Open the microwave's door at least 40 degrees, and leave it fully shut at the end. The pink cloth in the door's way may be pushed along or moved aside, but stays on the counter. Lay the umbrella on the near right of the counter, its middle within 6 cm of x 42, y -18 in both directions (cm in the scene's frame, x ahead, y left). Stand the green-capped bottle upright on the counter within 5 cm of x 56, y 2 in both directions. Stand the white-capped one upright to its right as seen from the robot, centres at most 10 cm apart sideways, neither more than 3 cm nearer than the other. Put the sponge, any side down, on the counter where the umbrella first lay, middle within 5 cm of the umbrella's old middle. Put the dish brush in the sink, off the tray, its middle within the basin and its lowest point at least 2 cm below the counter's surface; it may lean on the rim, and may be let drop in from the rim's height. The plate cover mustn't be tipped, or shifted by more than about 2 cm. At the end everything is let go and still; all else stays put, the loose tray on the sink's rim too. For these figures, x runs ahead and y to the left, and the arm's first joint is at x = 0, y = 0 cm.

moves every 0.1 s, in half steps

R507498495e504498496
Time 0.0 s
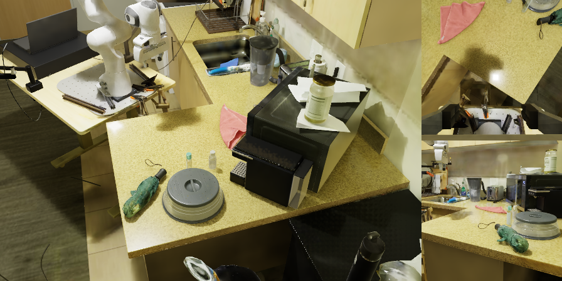C540 R430731677497600500435498424078e345644752

R524490482498498498500e518490484
R552480461495498493500e536482466
R589472439493496489500e562470442
R623470416491494487500e593462415
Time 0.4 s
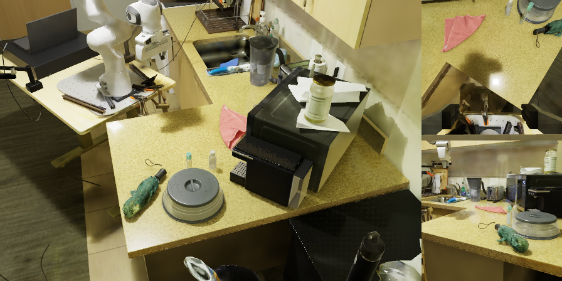C540 R436727671503600495435498424078e348643750

R658474396490492485500e622460390
R687482381490490485500e648464371
R711494369488490483500e670478355
R730508361488490481500e685496346
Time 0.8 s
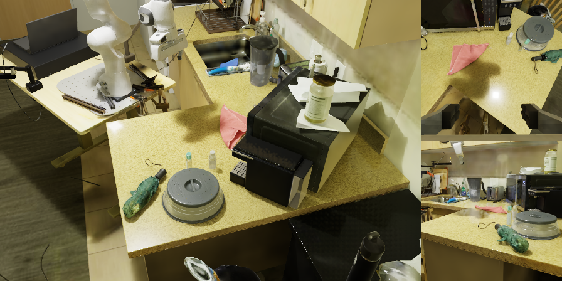C540 R460720656515598486438498422078e363639736

R674518395493492487500e645504380
R678530396493492487500e647522381
R686538393492492483500e651540381
R709544385486490476500e661560378
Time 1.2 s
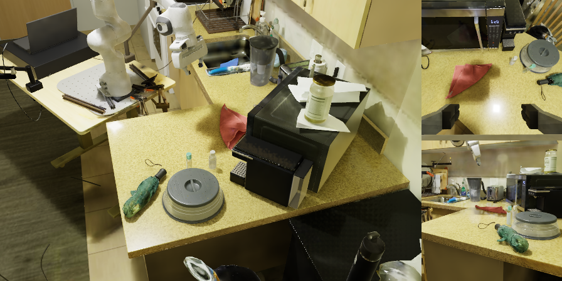C540 R485722641525595480440499420078e383641720

R717560384486490476500e668580377
R710576391486490476500e665596382
R691586401488492479500e652606395
R668584415488492481500e632608411
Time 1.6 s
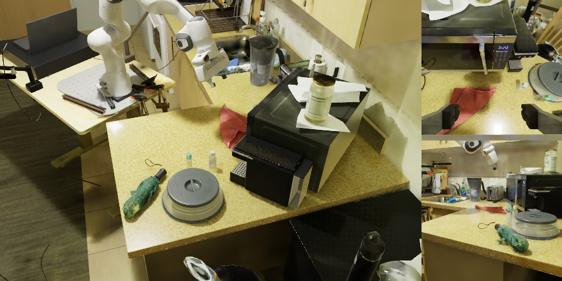C540 R512731627537589474443499418078e403651706

R640576430490494483500e610602429
R612560445491494485500e586588447
R581542460495494489500e560566462
R551524475497496494500e538544478
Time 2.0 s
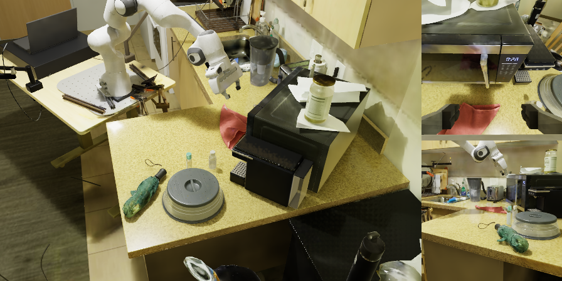C540 R527739620543586471444499417078e414662698

R532510483
R519504490
R515504495
R510506497
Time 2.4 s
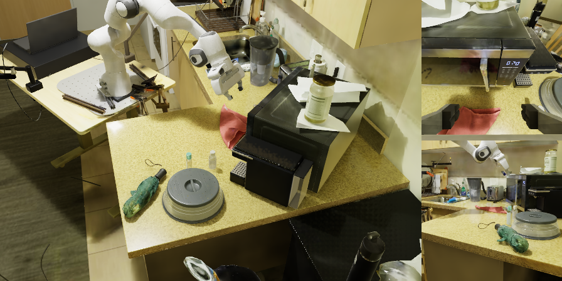C540 R529739619544585470445500417078e416663697

R510510497
R508510497
R508510497
R508510497
R508510497
R508510497
R508510497
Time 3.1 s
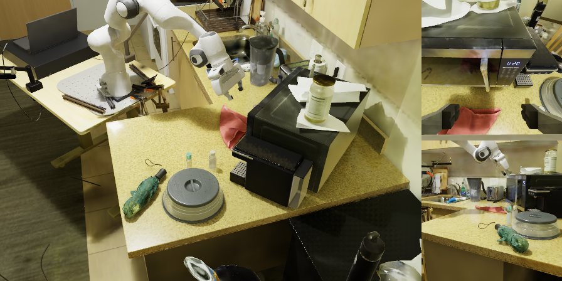C540 R529740619544585471445500416078e416664697

R508508499
R506504499
hold
hold
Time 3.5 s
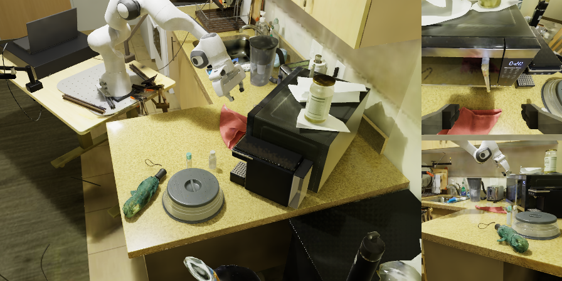C540 R530741619544585471446500416078e417665697

R498498498
R496498498
hold
hold
